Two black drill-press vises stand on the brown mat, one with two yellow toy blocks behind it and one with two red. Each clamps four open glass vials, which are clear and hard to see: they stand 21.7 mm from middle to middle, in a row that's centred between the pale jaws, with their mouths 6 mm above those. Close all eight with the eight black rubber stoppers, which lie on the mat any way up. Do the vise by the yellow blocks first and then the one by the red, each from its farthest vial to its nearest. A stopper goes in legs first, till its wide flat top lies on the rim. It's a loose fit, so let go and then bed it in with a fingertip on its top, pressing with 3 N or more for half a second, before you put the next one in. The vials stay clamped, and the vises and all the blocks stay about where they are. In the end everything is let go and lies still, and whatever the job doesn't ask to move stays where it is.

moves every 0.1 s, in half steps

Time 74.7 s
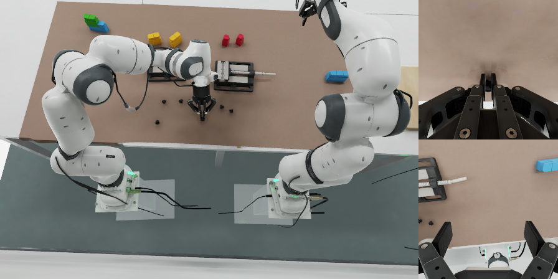C571 R603705438501600492599498485088e599651326 L496788379503581442600499504011e411667361

L497494503500500502524
L497494503500500502524
L496496501500500502513
L498494500
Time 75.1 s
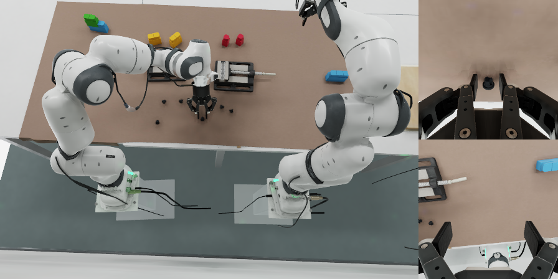C571 R603705438501600492599498485088e599651326 L496788379503581442600499504035e411668361

L498494500
L498494500
L498494500
L498494500
L498494500
L500494500
L500496500
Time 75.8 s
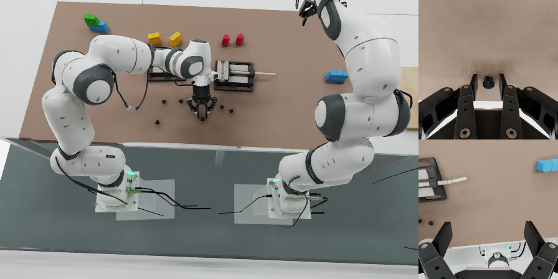C571 R603705438501600492599498485088e599651326 L496787379503581442600499504034e411668361

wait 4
L498492499
L498484499
L498468499506500500500
L500452498513500501500
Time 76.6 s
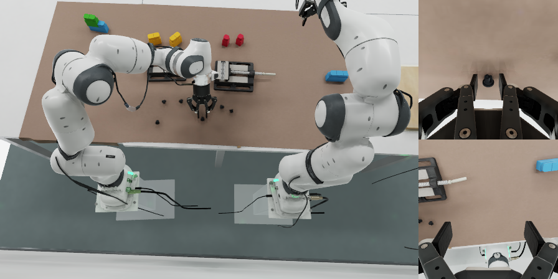C571 R603705438501600492599498485088e599651326 L496786379502581442600500504034e411667360

L499442496525500502500
L496436493535500501500
L491448490550500502500
L484464487561498503500
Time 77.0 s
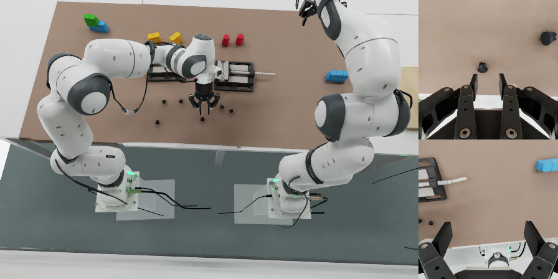C571 R603705438501600492599498485088e599651326 L499778380502589455600499502034e411661350

L478484485569496503500
L471498484571496505500
L468504489573496504500
L466508494573498504500
